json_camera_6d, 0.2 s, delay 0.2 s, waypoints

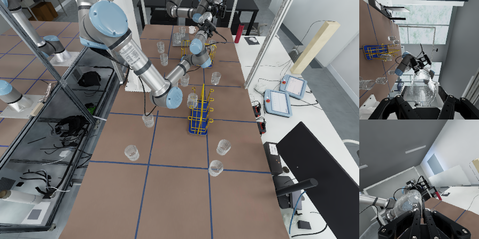R 202 -676 1084, 35 -78 52, 81 53 25, 6. L 204 -752 1116, -40 75 -53, 2 -57 -82, 88. Camera 1004, 1 -57 -82
{"right": {"position": [0.202, -0.676, 1.084], "rotation": [0.475, -0.327, -0.817, 0.806, 0.534, 0.254], "gripper": 0.006}, "left": {"position": [0.204, -0.752, 1.116], "rotation": [0.918, 0.334, -0.212, 0.017, -0.569, -0.822], "gripper": 0.088}}

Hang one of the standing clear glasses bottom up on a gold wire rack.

{"right": {"position": [0.204, -0.680, 1.086], "rotation": [0.468, -0.329, -0.820, 0.812, 0.527, 0.252], "gripper": 0.001}, "left": {"position": [0.202, -0.749, 1.115], "rotation": [0.917, 0.336, -0.215, 0.015, -0.568, -0.823], "gripper": 0.048}}
